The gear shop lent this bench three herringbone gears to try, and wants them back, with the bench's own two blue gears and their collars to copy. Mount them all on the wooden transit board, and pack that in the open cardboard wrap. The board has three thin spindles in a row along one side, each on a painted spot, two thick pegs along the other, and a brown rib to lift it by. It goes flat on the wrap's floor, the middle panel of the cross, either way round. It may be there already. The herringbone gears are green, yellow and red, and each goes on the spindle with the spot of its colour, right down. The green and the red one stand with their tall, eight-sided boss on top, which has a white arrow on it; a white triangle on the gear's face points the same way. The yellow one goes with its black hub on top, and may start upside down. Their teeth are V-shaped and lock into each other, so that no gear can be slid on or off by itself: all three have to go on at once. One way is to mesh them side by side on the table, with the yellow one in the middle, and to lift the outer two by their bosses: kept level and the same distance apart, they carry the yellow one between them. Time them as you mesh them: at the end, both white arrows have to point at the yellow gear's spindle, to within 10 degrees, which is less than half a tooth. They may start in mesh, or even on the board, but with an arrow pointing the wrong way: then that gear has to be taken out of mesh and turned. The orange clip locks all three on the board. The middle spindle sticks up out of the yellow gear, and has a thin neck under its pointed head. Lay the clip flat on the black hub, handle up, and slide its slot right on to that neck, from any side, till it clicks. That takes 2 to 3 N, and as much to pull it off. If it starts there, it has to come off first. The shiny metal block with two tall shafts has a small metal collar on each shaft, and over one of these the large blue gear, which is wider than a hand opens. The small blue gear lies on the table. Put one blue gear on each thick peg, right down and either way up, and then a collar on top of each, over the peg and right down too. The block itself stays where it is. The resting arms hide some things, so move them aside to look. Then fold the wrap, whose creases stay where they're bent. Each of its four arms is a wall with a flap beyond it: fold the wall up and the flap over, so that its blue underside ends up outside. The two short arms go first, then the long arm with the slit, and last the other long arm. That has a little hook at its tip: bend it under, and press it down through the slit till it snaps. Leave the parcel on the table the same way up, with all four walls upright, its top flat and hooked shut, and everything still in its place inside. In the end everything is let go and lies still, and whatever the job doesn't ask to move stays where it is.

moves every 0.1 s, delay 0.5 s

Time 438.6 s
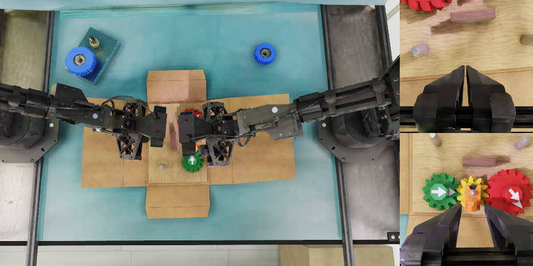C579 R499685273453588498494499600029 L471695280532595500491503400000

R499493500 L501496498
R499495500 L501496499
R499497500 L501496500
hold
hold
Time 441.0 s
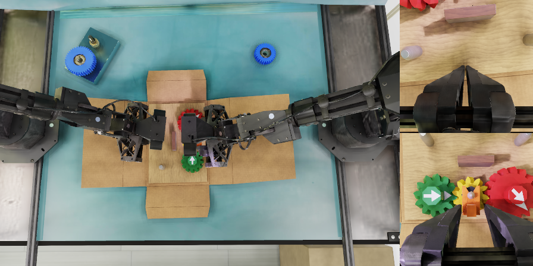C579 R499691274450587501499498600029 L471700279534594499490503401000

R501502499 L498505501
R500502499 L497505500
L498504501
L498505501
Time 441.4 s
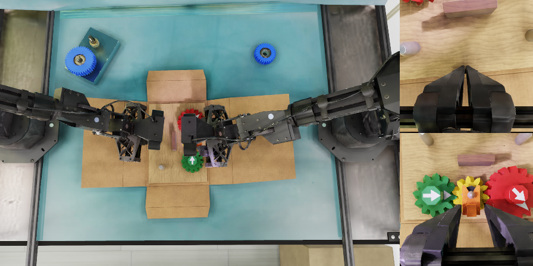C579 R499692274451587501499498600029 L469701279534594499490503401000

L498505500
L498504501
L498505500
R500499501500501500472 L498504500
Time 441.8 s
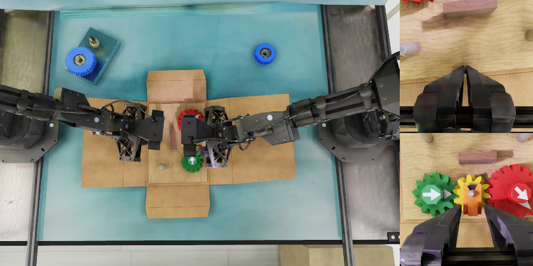C579 R499693273451587501499498600029 L469701279534594499490503401000

R500499500500501500472 L498505500
R500500500500500500478 L498504501
R500499500500500500478 L498504501
R500500501500500500478 L498505501
L498505500
L498505500
L498505501
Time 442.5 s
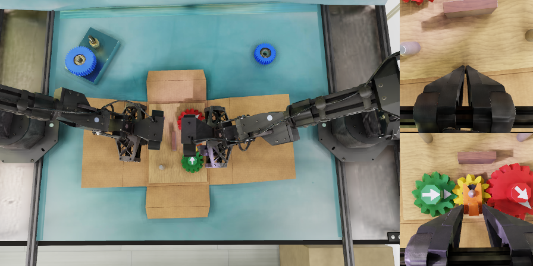C579 R499693273452587501500498600023 L469701279534594499490503401000

L497505500
L498505501
L498504500
L498504501
L498505501
R500500499500500500514 L498504501
R500500499500500500506 L498504500
L498504500
L498505500
L498504500
L498504500
L498504500
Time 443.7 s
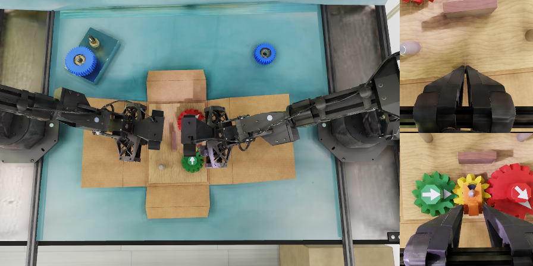C579 R499693273452588501500498600027 L469701279534594499490503401000

L498504500
L498505501
R499498501 L498505501
R499496501500498501500 L498504500
R499496501 L498505500
R498494501500497501500 L498504501
R498494502 L498504500
R498495503 L498505501
R498494503 L498504501
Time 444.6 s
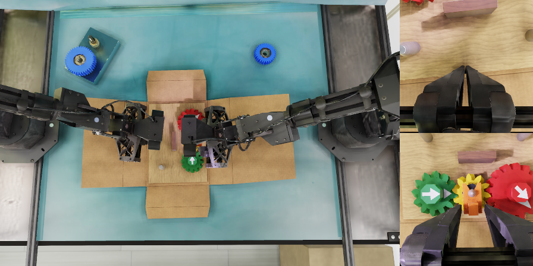C579 R499693273452588501500498600028 L469701279534594499490503401000

R498494503 L498504500
R497495503 L498504500
R498497501 L498505501
R498499500 L498504501
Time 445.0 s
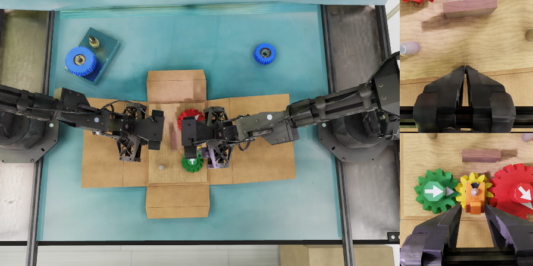C579 R500693273452588500496498600028 L469701279534594499490503401000

L498504501
L498505501
L498505500
L498504500
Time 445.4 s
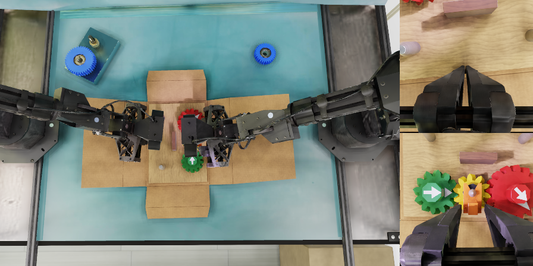C579 R499692273452588500496498600028 L469701279534594499490503401000

R500500500500500500472 L498504501
R500500500500500499472 L498505501
R500499500500500500486 L497505500
R500500500500500500490 L498504500
R500501500500500500490 L498505500
R500501500499501500490 L498505501
L498504500
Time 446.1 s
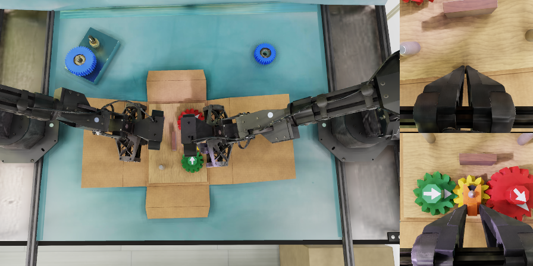C579 R499692273451587500496498600013 L469701279534594499490503401000

L498505501
L498505500
L498504500
L498505500
L498505501
L498505500
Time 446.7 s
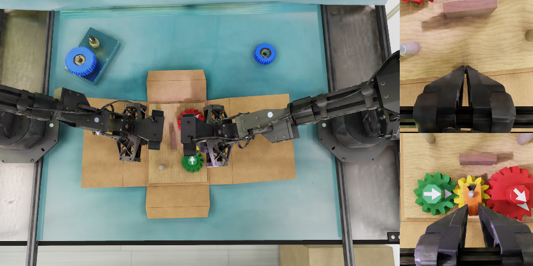C579 R499691273452587499497499600011 L469701279534594499490503401000

L498505500
L498504501
L498504500
R502502501501500499490 L498505501
R503502501 L498504500
R504503500500500498490 L498504500
R505504501 L498505501
R505504501 L498504501
R507504501 L498505500
R507505501 L498505501
R507504501 L498504500
R508505501500500497490 L498504501
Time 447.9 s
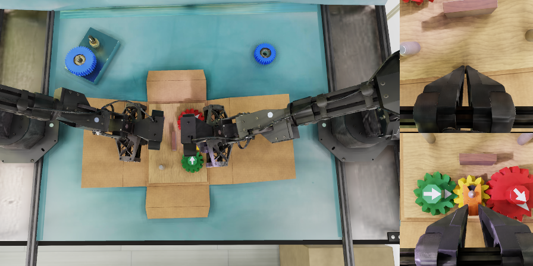C579 R499692273452587500497499600011 L469701279534594499490503401000

R509505501501500496490 L498504500
R509505501501500496490 L498505501
R510506500500500496490 L497505501
R510505501500501497490 L498504501
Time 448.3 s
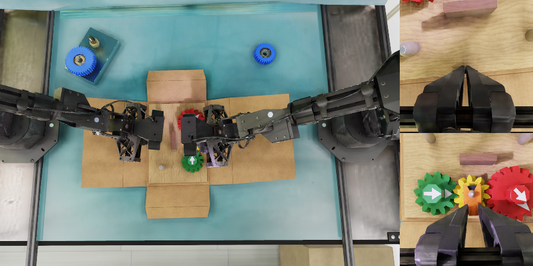C579 R499692273451587499497499600011 L469701279534594499490503401000

R511505501500501497490 L498504500
R511506501501500497490 L498504501
R511505501 L498504501
R511506501500500497490 L498504500
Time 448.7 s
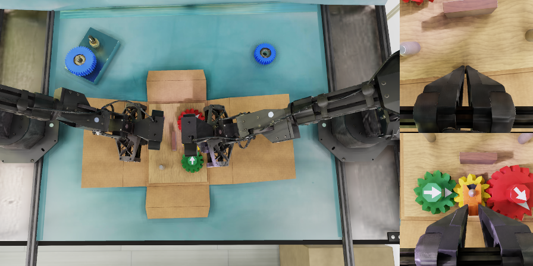C579 R500692273452588499496499600011 L470701279534594499490503401000

R510505501 L498504501
R510505501 L498504501
R511506501500501497490 L498505500
R510506501500501497490 L498504501
